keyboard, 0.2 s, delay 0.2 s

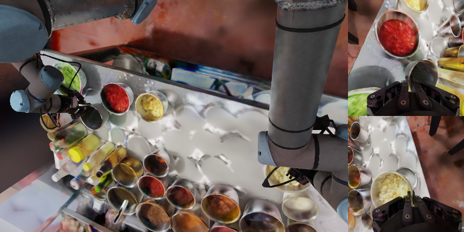R 202 676 -410, -12 96 -27, 40 29 87, 7. L -709 755 -384, 8 92 -39, 16 -40 -90, 8. Camera 857, -30 85 -42, 94 33 0

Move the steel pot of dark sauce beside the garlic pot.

R> x7 L> d20 r32 x7
